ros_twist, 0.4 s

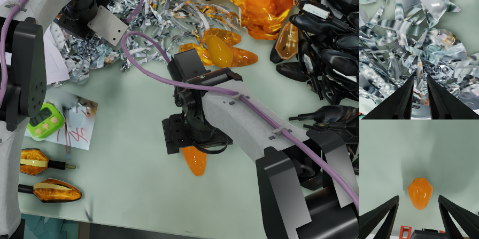R 270 -71 34, -1 -1 -100, 31 -95 1, 73. L 493 186 33, 14 -2 -99, -93 35 -14, 25. Camera 4 -3 839, 36 -4 -93, 13 -99 9

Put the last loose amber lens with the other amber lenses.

right_twist: {linear: {x: 0.001, y: 0.001, z: -0.021}, angular: {x: 0.00, y: 0.00, z: 0.00}}
right_gripper: {position: 0.073}
left_twist: {linear: {x: 0.000, y: 0.000, z: 0.000}, angular: {x: 0.00, y: 0.00, z: 0.00}}
left_gripper: {position: 0.025}
